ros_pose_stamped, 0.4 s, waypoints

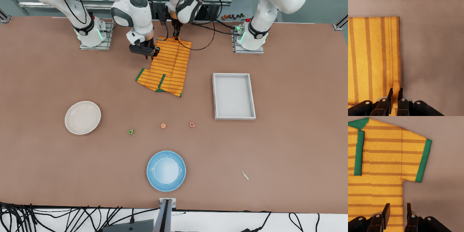R 184 -124 83, 1 0 -100, -20 -98 0, 31. L -23 38 25, 0 0 -100, -98 21 0, 12. Camera 838 24 930, -32 0 -95, -2 100 1
right_pose: {position: {x: 0.1839, y: -0.1240, z: 0.0828}, orientation: {x: -0.995, y: 0.100, z: -0.003, w: 0.001}}
right_gripper: {position: 0.0312}
left_pose: {position: {x: -0.0232, y: 0.0383, z: 0.0249}, orientation: {x: -0.628, y: 0.778, z: -0.002, w: 0.001}}
left_gripper: {position: 0.0120}

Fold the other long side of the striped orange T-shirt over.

right_pose: {position: {x: 0.1812, y: -0.1224, z: 0.0279}, orientation: {x: -0.995, y: 0.095, z: 0.002, w: 0.000}}
right_gripper: {position: 0.0309}
left_pose: {position: {x: -0.0232, y: 0.0384, z: 0.0249}, orientation: {x: -0.628, y: 0.778, z: -0.001, w: 0.001}}
left_gripper: {position: 0.0000}
